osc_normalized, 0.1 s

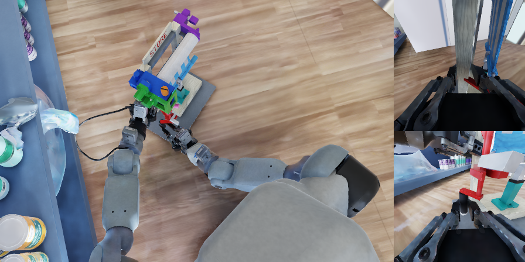R 488 -163 99, 97 2 -24, 2 -100 1, 18. L 577 -209 189, 48 -84 -25, -87 -50 0, 32. Camera 116 44 1433, 19 -20 -96, -72 -69 0

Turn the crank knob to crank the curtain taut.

[-0.006, -0.001, 0.000, 0.000, 0.000, 0.000, 1.00, 0.000, 0.000, 0.000, 0.000, 0.000, 0.000, 1.00]
